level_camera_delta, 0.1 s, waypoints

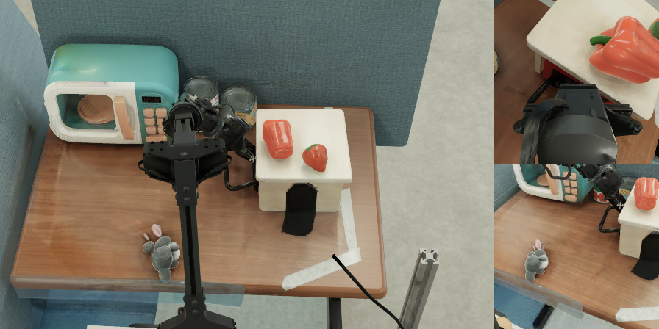R 8 1059 889, 63 77 6, 45 -31 -84, 4. Camera 1129, 0 77 63, 100 0 0

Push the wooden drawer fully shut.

R498497500501504501500
